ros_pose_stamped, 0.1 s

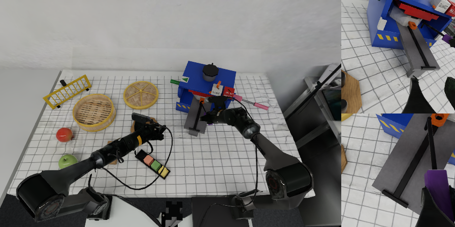R 358 -178 175, 49 21 -85, 21 -97 -12, 22. L 290 51 203, 65 -62 -44, -49 -78 39, 35. Camera -104 22 910, 55 -2 -84, 0 -100 2
right_pose: {position: {x: 0.3581, y: -0.1777, z: 0.1747}, orientation: {x: -0.957, y: -0.087, z: -0.263, w: 0.086}}
right_gripper: {position: 0.0216}
left_pose: {position: {x: 0.2895, y: 0.0506, z: 0.2025}, orientation: {x: 0.838, y: -0.136, z: 0.434, w: 0.301}}
left_gripper: {position: 0.0349}

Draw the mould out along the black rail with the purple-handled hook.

right_pose: {position: {x: 0.3825, y: -0.1899, z: 0.1619}, orientation: {x: -0.958, y: -0.093, z: -0.261, w: 0.070}}
right_gripper: {position: 0.0000}
left_pose: {position: {x: 0.2715, y: 0.0750, z: 0.2052}, orientation: {x: 0.768, y: -0.274, z: 0.488, w: 0.312}}
left_gripper: {position: 0.0358}
